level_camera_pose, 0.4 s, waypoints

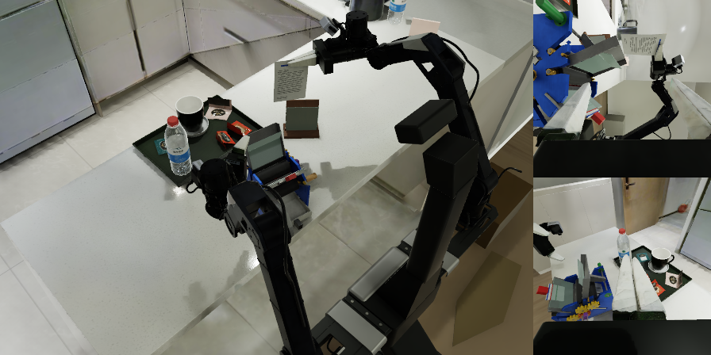R 69 818 1131, -98 8 -20, -20 5 98, 1. L -56 897 850, 26 14 95, 5 -99 13, 98. Camera 1148, 0 75 66, 100 0 0
R517704533402508480480505598001 L486724463526514595505401513098

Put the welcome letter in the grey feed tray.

R502688502410507456456501590000 L486724462526514595505401513099
